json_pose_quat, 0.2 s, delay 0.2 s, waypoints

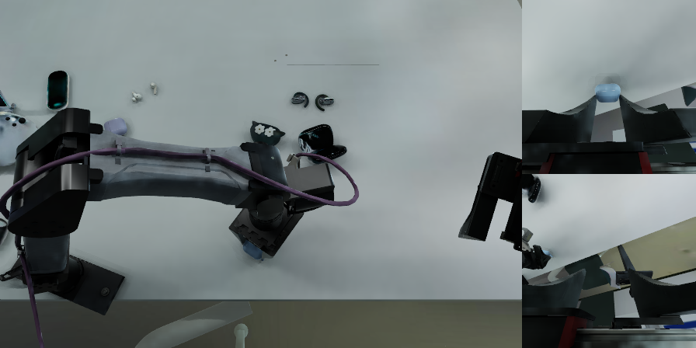R 233 -241 251, 35 -1 -94, -3 -100 0, 87. L 175 79 32, 4 -1 -100, -26 -96 0, 45. Camera 4 2 706, 42 16 -89, 35 -94 -1
{"right": {"position": [0.233, -0.241, 0.251], "rotation": [0.001, 0.984, -0.013, 0.177], "gripper": 0.087}, "left": {"position": [0.175, 0.079, 0.032], "rotation": [0.003, 0.991, -0.134, 0.020], "gripper": 0.045}}

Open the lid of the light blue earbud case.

{"right": {"rotation": [0.001, 0.984, -0.012, 0.177]}, "left": {"position": [0.178, 0.075, 0.061], "rotation": [0.018, 0.982, -0.116, 0.149], "gripper": 0.028}}
